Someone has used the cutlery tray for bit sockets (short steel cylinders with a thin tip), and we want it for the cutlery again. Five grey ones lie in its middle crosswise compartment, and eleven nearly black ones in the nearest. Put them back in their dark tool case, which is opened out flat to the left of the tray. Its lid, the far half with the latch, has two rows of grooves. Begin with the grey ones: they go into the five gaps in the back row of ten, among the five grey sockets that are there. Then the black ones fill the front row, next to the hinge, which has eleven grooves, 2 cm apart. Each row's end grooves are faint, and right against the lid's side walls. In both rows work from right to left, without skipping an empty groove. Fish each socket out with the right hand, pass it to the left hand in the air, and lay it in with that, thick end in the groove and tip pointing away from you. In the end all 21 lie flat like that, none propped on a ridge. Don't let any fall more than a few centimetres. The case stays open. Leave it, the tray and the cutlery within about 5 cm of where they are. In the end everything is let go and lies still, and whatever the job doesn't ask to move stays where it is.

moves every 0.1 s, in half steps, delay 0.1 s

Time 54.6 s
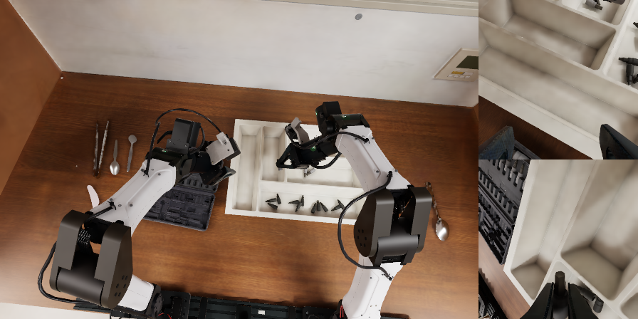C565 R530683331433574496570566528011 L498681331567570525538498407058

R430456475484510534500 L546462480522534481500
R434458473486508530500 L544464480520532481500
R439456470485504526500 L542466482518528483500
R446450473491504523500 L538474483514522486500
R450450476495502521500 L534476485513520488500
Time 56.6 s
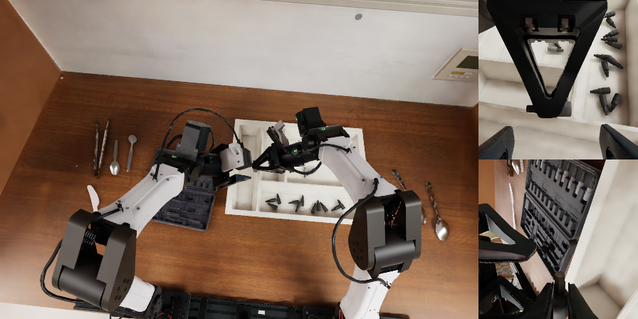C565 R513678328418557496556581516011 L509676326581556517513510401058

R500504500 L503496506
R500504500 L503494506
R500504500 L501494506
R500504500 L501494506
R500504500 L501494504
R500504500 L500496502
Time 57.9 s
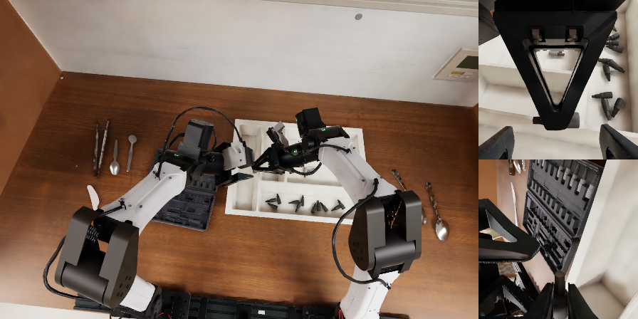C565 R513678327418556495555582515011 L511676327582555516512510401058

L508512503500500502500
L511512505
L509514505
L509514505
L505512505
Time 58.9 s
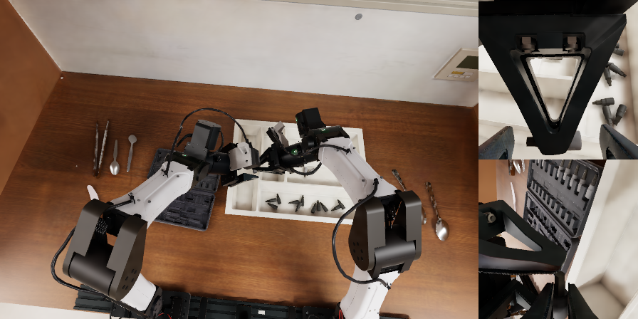C565 R513678327418557495555582515011 L515678327582555515511510401058

L497506505
L498506502
L498504502
hold
hold
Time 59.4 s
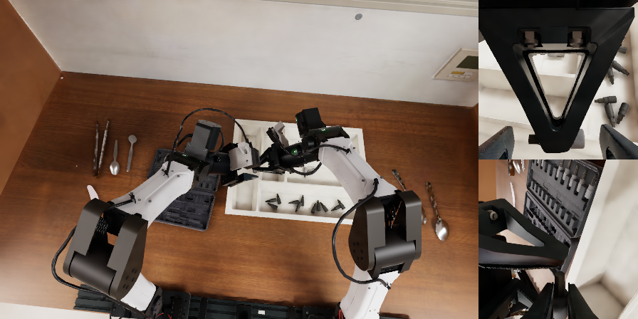C565 R513678327418557495555582515011 L515679328581556516512510401058

hold
hold
L500500498500500500495
L500500498500500500495
L500500498500500500490
L500500498500500500490
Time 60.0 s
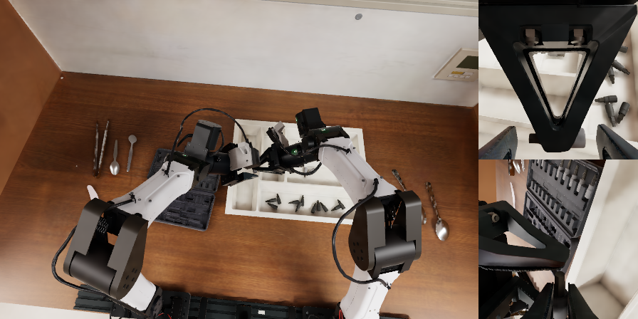C565 R513678327418557495555582515011 L515679328581556516512510401052

L500500498500500500490
L500500498500500500490
L500500498500500500490
L500500498500500500490
L500500498500500500490
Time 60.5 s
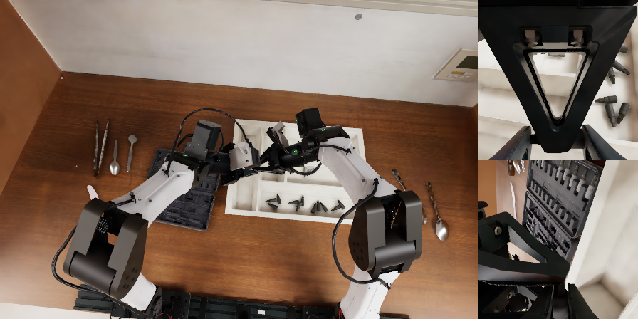C565 R513678327418557495555582516011 L515679328581556516512511401034

L500500498500500500490
L500500498500500500495
L500500498500500500495
L500500498500500500495
L500500498500500500505
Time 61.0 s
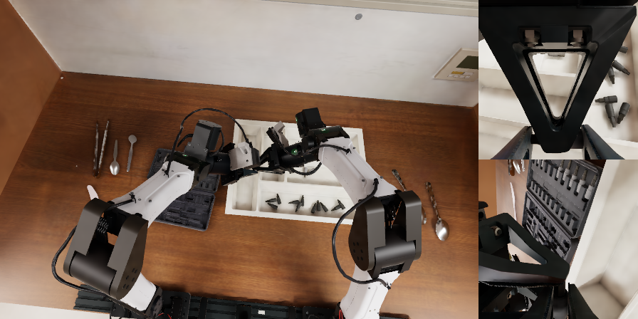C565 R513678327418557496555582516011 L515679328581556516512511401033

hold
hold
R502500500500500500514
R500500500500500500511
R500500500500500500505
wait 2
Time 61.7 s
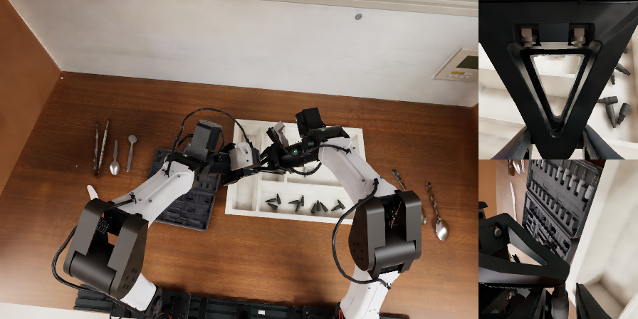C565 R513678327418557496555582516022 L515679328581556516512511401034

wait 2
R512494500 L492504499
R522486501 L484508500
R539484507507492495500 L471510506499502504500
R551482517519486489500 L463510511501504510500
R559488532532476486522 L449508523504506518500
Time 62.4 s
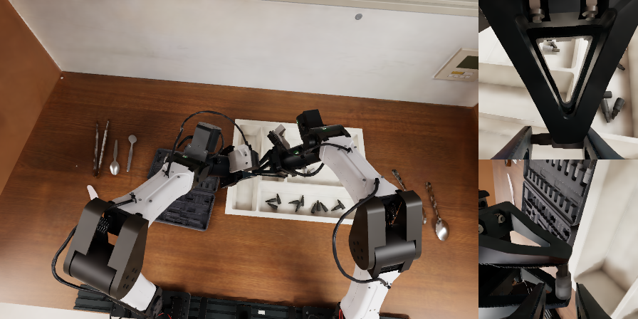C565 R515678324419558490557581512022 L513681326580559514511507401034

R559498536540470480522 L448502533509508523500
R559508534543464478510 L446502546514510526500
R561510532545462476500 L440510547512512531500
R563512532545460474500 L436518547511512535500
R563512532543460472500 L434518549513514535500
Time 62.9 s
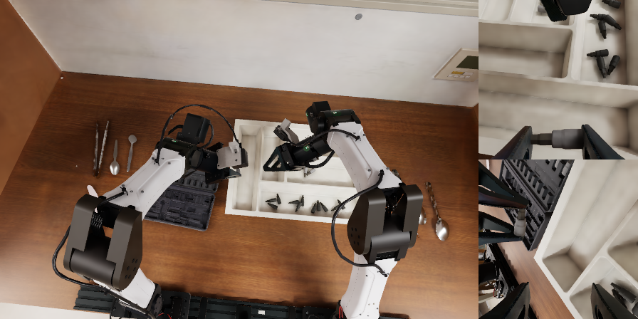C565 R524678326429569485561571535043 L502683327569572508506505400034

R565516530541462472500 L434518549513514537500
R565518530539462473500 L432520550511514537500
R568518527536462471500 L430520548509512537500
R568518527536462471500 L428522546509512537500
R568518527536462471500 L427522544507512539500
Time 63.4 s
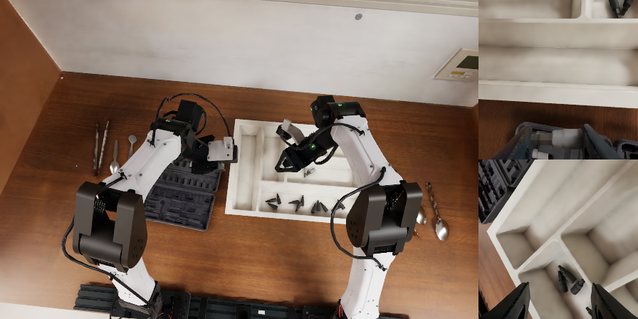C565 R534682329445582485559551562043 L490686333552586505498507400034

R568516527534462471500 L427524544505512540500
R568516527534462471500 L425524544505512540500
R566516527534462471500 L423526543505512540500
R566516525534462469500 L421528541503512540500
R567516515530464470500 L423528539501512540500
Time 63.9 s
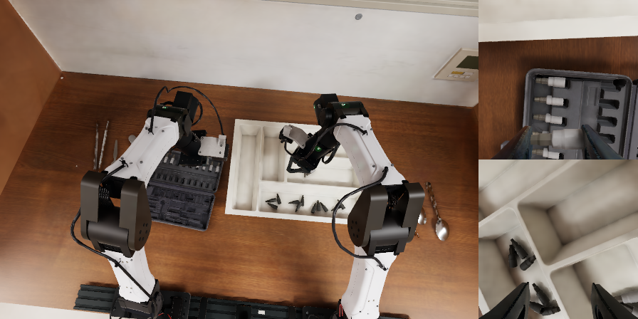C565 R543687332462592491548529583043 L478689338530595504490507401034

R568512513530464468500 L424528537501510538500
R569502515532464469500 L428528534501510536500
R567494517534464471500 L436526531500508532500
R560490514530466472500 L443524526500508528500
R550486509523476479500 L454518520499506522500
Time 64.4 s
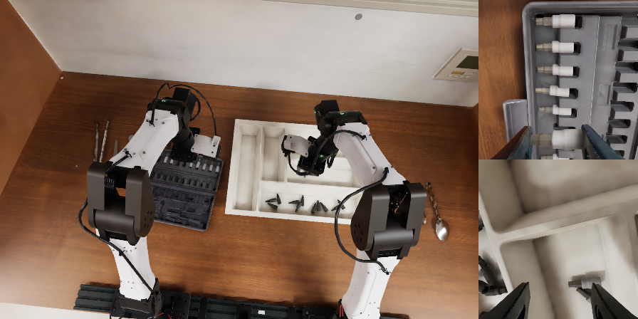C565 R551695334479598499531508595043 L467694343510599503483505402034

R542486508518482483500 L460516518498504514500
R540486511516488488500 L464518519499502510500
R538486513516490488500 L468520516499502508500
R534482512515492490500 L472520516497502506500
R530482510513496492500 L478520513497502505500
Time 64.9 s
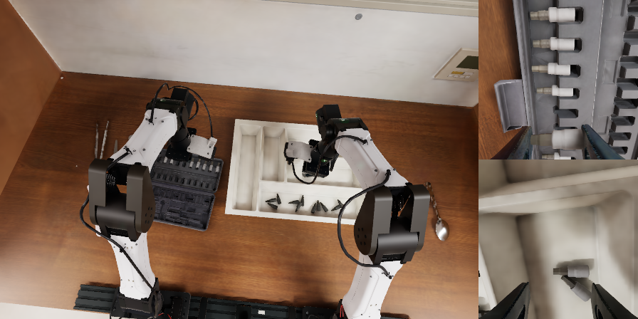C565 R556698335486599504520499598043 L463696344502600503481503402034

R528484510511498494500 L480520515
R526486511510500497500 L482518515
R524482511510500497500 L484514514
R521480509508502497500 L484514514
R519478507508502497500 L485514512
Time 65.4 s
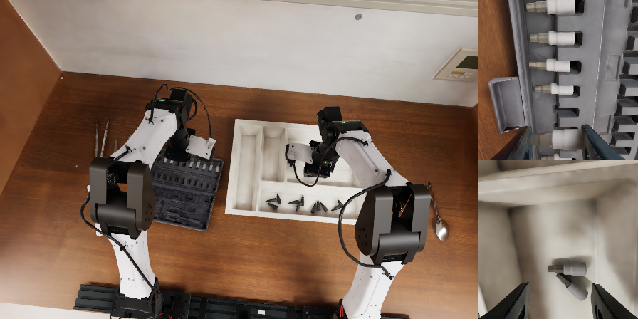C565 R557700335487599506518497598043 L462697345502600502480502402034

R519478507508502497500 L485514512
R519478507508502497500 L485512512
R519478507508502497500 L485512512
R515478508508502497500 L489508510
R509482507 L493502509
R503492504 L499498506
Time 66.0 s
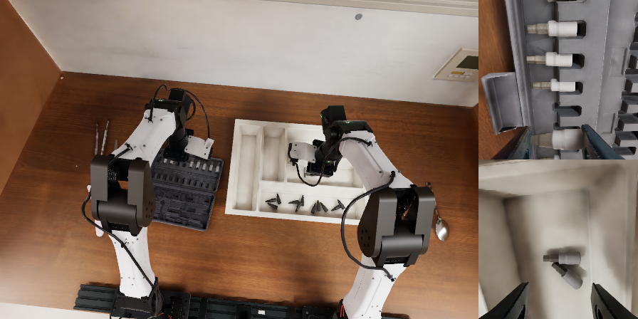C565 R559698336489599508518494598043 L460699345501600501480501402034

hold
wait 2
R498510500498500500500 L498506500
R496520501 L496512501
R494536501494500501500 L494516501498498502500
R493550495490500501500 L495518495
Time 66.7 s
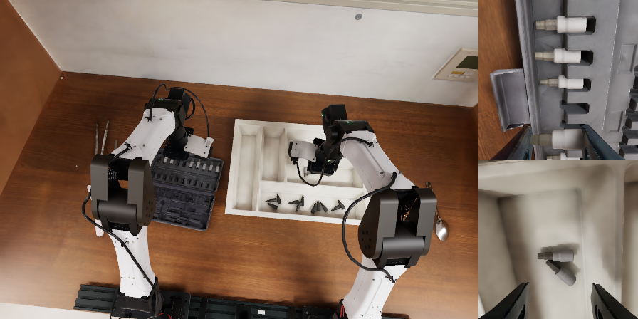C565 R560697337489599510518492598043 L459700347501600502480502402034

R491556493488500500500 L495518495
R490564489484500500500 L497516494496498503500
R490564489484500500500 L497518492494498503500
R491558491486500500500 L499520492494498501500
R491546493490500499500 L499514492
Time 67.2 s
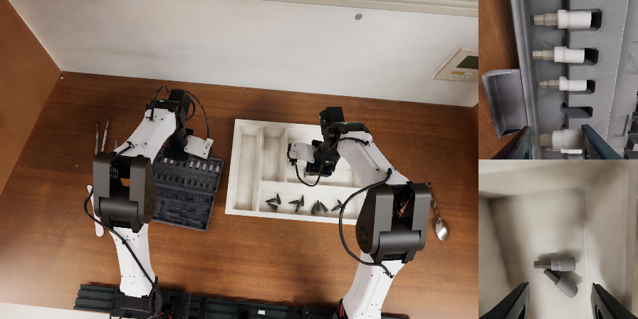C565 R560702337489599508518494598043 L459702347499600501480501402034

R491542493490500501500 L499510494
R493544493490500501500 L499510496496498501500
R493544491488500500500 L501510494
R490546489488500500500 L501510494
R490544489488500502500 L501506496
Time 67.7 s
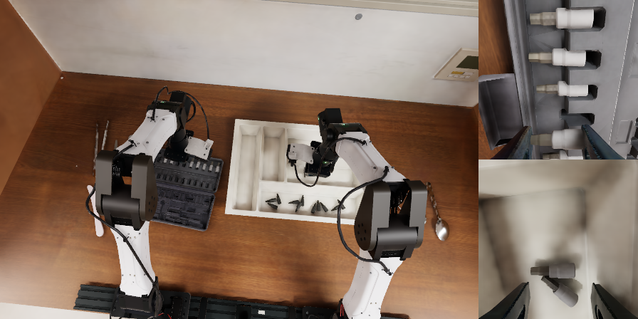C565 R560705337489599507518495598043 L459704347499600499480499402034

R491540491490500501500 L501504496
R491540491490500501500 L501506494
R491538491490500501500 L501504494
R490538489490500501500 L501504494
R490536489490500501500 L501504494
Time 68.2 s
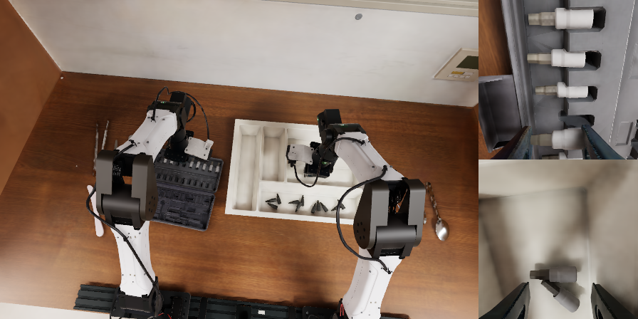C565 R560706338489599507518495598043 L459705347499600499480499402034

R490534489490500501500 L501504494
R490536489490500501500 L501504494
R491528491490500501500 L501504494
R491514493 L501504494
R492504499 L501504494
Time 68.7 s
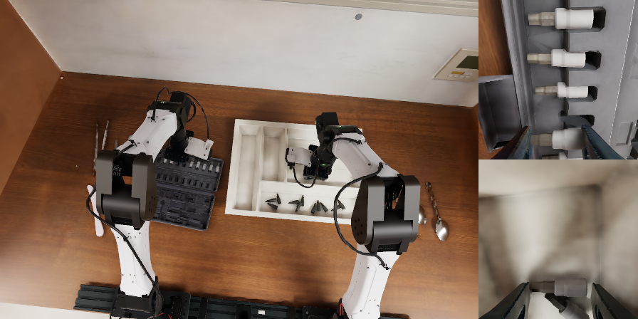C565 R560710337489599503518499598043 L459705347499600499481499402034

R492502501 L501504494
R492502499 L501504494
R492502501 L501504496
R492502501 L501502496
R492502501 L500502498
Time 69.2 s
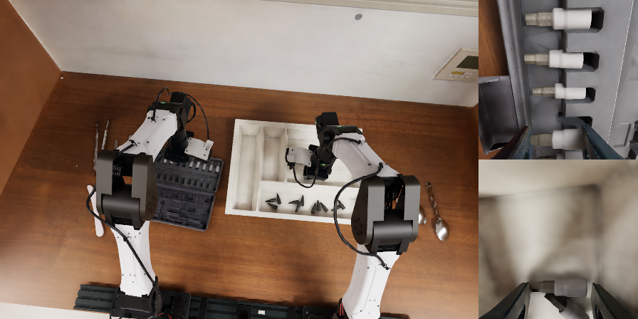C565 R560710337489599503519499598043 L459705346499600499481498402034

R492502501
R494502501
R496502501
hold
hold
R498502500500500500495 L500500500500502500514
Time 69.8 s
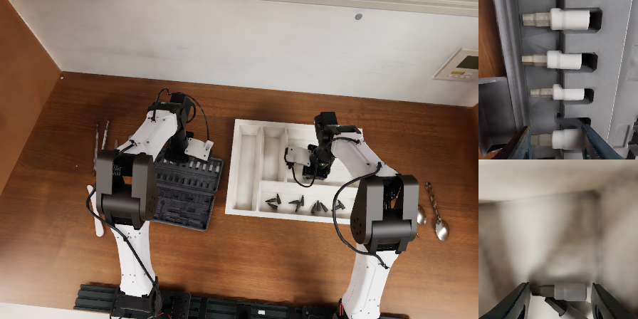C565 R559710337489599503519499598043 L458705346499600498481498402034

R498502498500500500495
R498502498500500500490 L500500500500502500496
R500502500500500500490 L500500502500500500490
R502502502502500500490 L500498500500500500495
R502502502502500500490
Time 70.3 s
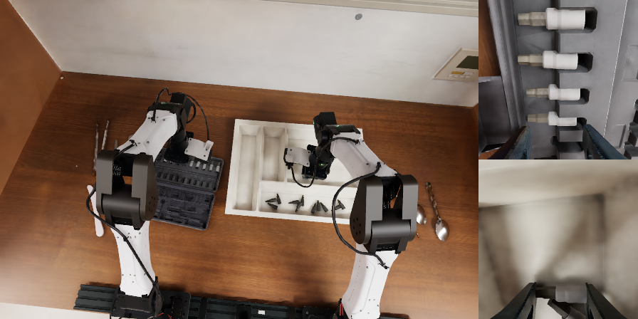C565 R558710336489599502519500598034 L458705346499600498481498402036

R502502500500500500495
R504502497500500498495
R504502497500500498495
R504502497500500498505
R504502497
R504502497
R504502497
R504502497
R504502497
R504502497
R504502497
R504502497
R504502497
R504502497
R504502497
R502488502504500499500 L501488506504500499500
R503474506508500499500 L501474508508500499500
R503442510514500500500 L509450507511498494500
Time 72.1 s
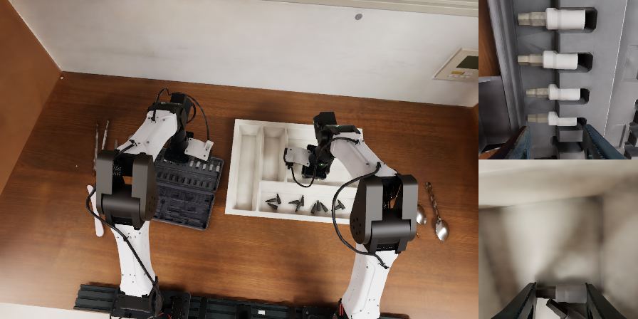C565 R558710336489599503519500598034 L458705346499600498481498402036

R504408512520500499500 L517428504515494492500
R498384512523502503500 L530420500518482481500
R494366513523506505500 L539424491516470472500
R485384506512518515500 L550442479511462464500
R475404507503528524500 L553458475509458460500
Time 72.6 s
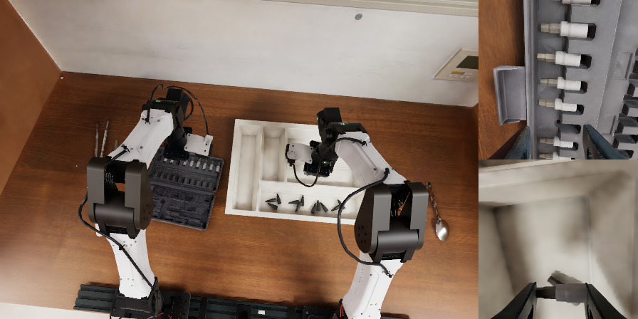C565 R558701336488599507520496598034 L461697346505600505490506401036

R467416513498534529500 L557462474506456459500
R465420513494538531500 L557458472506456457500
R465430513490542532500 L559456474506456457500
R465444509486542532500 L561456472506456457500
R467452507482542533500 L563458471506458455500
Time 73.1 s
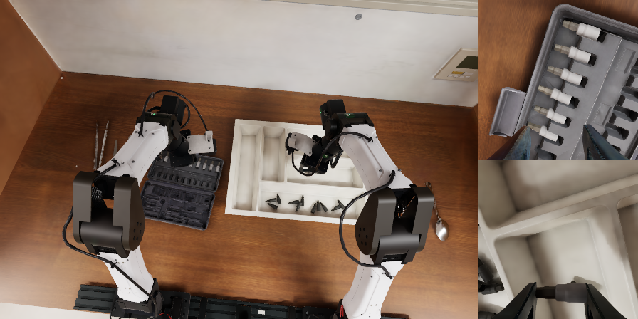C565 R552693335474597502539508592034 L468694342524596515518511402036

R468454504478542531500 L562460469504458455500
R467450507478542531500 L560460468502458455500
R467450507478542529500 L560460468502458455500
R467450507478542529500 L558462466502458455500
R469450506475542528500 L556464466500458456500
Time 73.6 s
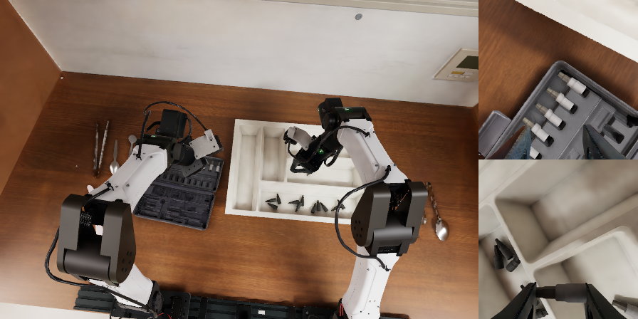C565 R544690333458591492556532576034 L478690339540587530545510411036

R469450506473542526500 L554466464498458456500
R469452506473542526500 L554466464498458456500
R469452506471540526500 L552468465498458456500
R468450504469540524500 L548470467496458456500
R467452507469538524500 L544474468494456458500
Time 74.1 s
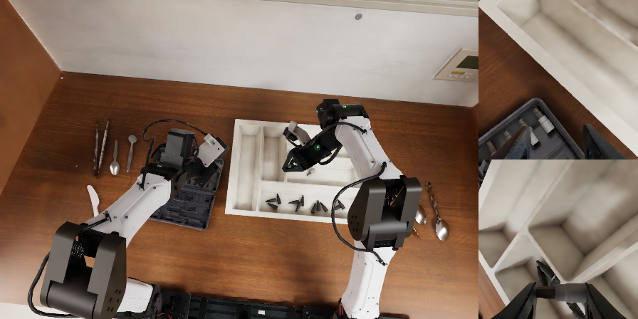C565 R538688331444582484566555552034 L488686334551572546567500426036

R469452506469538524500 L540476470497454460500
R469452506467538523500 L537478473497454460500
R468450504467536523500 L533480473497452460500
R466450505466536521500 L529482476497452460500
R464450505465534521500 L527482478497450462500
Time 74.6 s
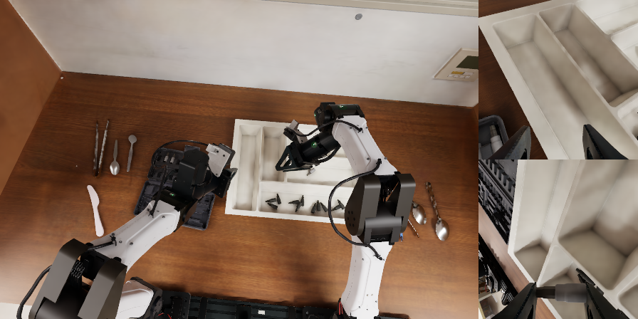C565 R533686329432570479567571520034 L499683329555557561581483443036

R462452501463532521500 L526480480499450462500
R462456501463532521500 L524480483499450462500
R462454503460530520500 L520480485501448462500
R464456499458530520500 L518484487501448462500
R464462499458528518500 L517494490499448464500
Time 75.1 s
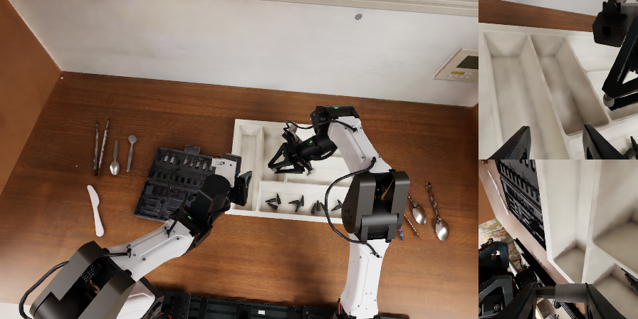C565 R526683328421557476561578488034 L509678324551542575585463463036

R468460500462526517500 L509506491496450468500
R476466499472520514500 L497506496497460478500
R482472498476516513500 L494500501498466482500
R484476498481514511500 L498494502500474484500
R484476498483512510500 L508490499502478486500
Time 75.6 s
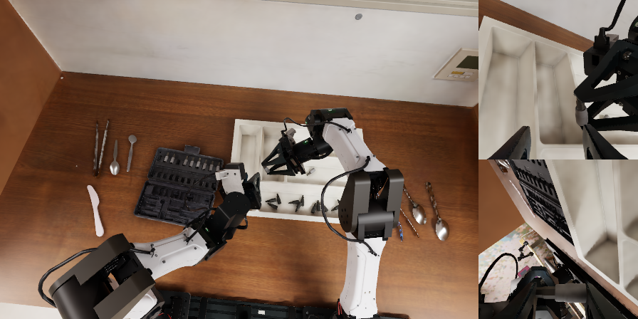C565 R521681328415547476552577464034 L513679322539536585585450482036

R486476498487508508500 L510486503504482485500
R486474500493506507500 L515482506504486487500
R486476500497506506500 L518478512505490489500
R484478498497504505500 L522478511505492491500
R488474498497504505500 L517480510505494493500
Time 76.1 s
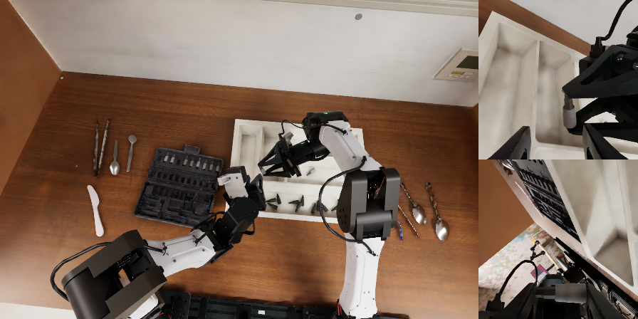C565 R518682327413543476549575456034 L515680322534535587584447489036

R492470501501504506500 L513480506505496493500
R498470502503504506500 L509480505505496493500
R500468502505502503500 L509480505505498493500
R500466502505502503500 L509482505503498495500
R501464504507502505500 L509482505
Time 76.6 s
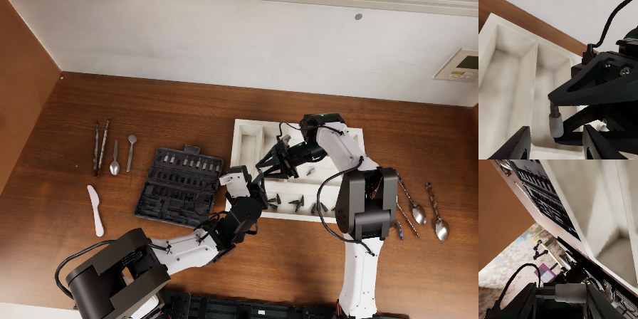C565 R517683326413542475549574453034 L516679322533534588583446490036

R501466504507502505500 L508486503
R501468504506502503500 L504492501
R503472504508500501500
R503478504506500501500
R503488504
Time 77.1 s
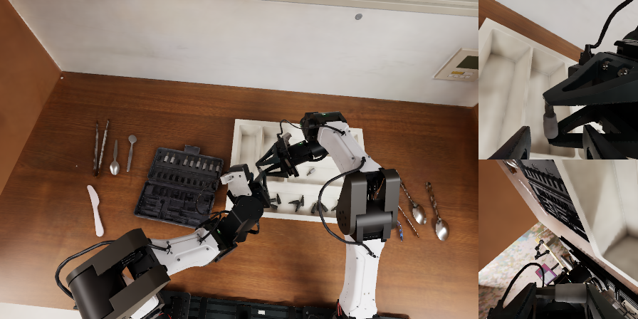C565 R517680327412541476547575454034 L517677323533532589582444489036

R503494504
R503496504
R501496504
R501498504
hold
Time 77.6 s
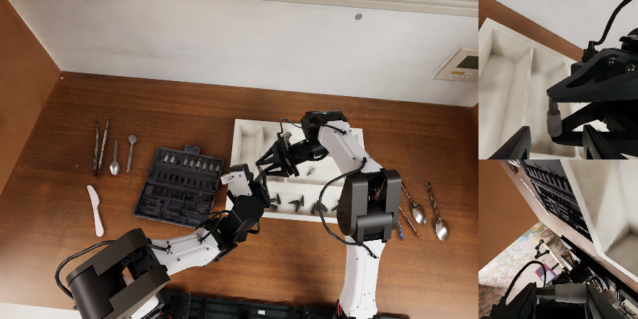C565 R517679327412541477547576455034 L517677323533532589583445490036

hold
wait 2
L501502506502498498500
L500502512504496497500
L500506518506494497500
L499510522506494499500
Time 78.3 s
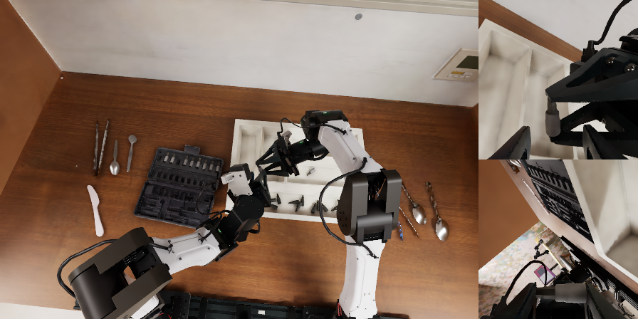C565 R517679327412541477547576456034 L517677324533531589582444489036

L495510519504494499500
L496508517
L496506519
L496506519
L494506517
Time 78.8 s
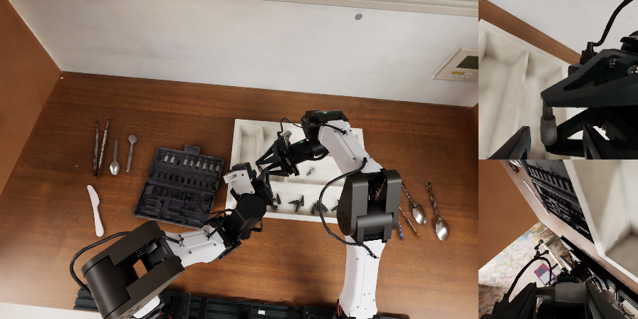C565 R517679327412541477547576456034 L519678325532529590581443489036

L494506517
L494504517
L494506515
L494506513
L493506511
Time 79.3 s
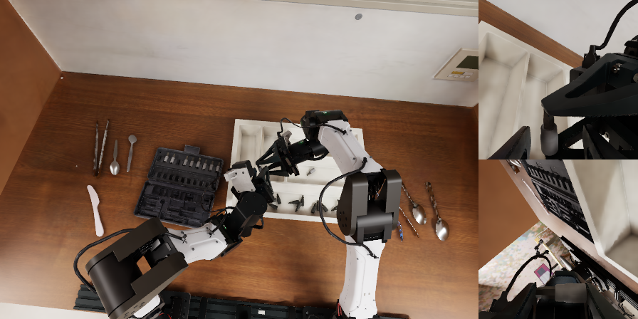C565 R517679327412541477547576456034 L519679327531529591581443490036

L495504509
L495504509
L495504509
L497504506
L498504502
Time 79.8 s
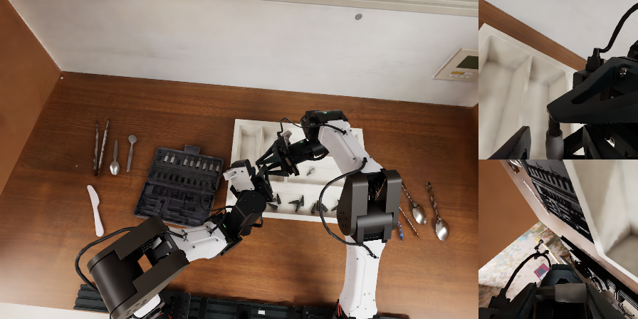C565 R517679327412541477547576456034 L518679328530528591582443491036

hold
hold
hold
hold
L498500500498500500495
L500500500498500500495
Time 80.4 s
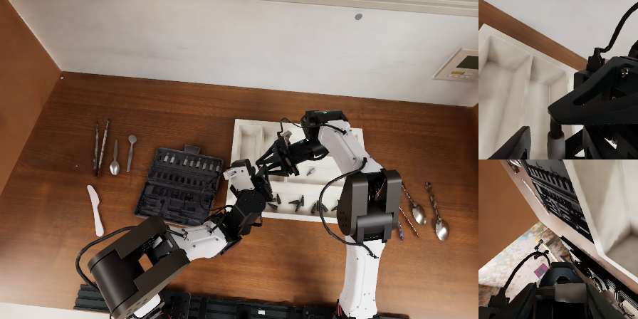C565 R517679327412541477547576456034 L518679328531528591582443490035

L500500500500500500490
L500500500500500500490
L500500498500500500490
L500500500500500500490
L500500500500500500490
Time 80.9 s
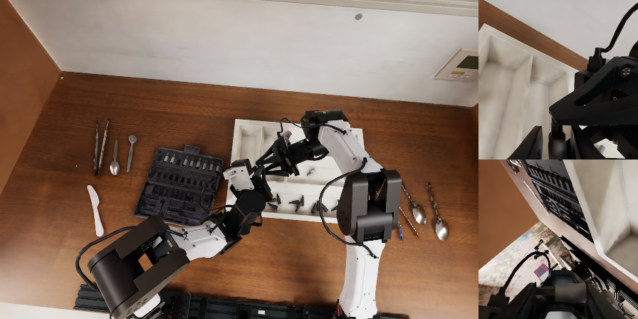C565 R517679327412541477547576456034 L518679328531528591582444490018

L500500500500500500492
L500500500500500500494
L500500500500500500495
L500500500500500500495
L500500500500500500495
